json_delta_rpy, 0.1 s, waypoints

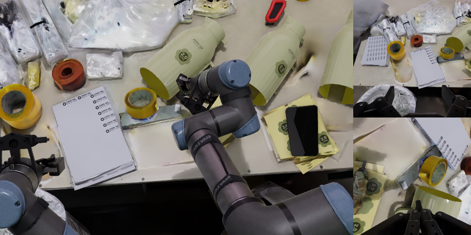R 627 -89 144, 22 39 -89, 47 76 45, 0. L 371 285 439, 50 4 -87, 2 -100 -4, 88. Camera 41 -20 1615, 33 -3 -94, -8 -100 0

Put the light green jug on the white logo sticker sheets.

{"right": {"position": {"x": 6.0, "y": -11.3, "z": -1.4}, "rotation": {"roll": -0.3, "pitch": 0.1, "yaw": -1.0}, "grip": 0.32}}
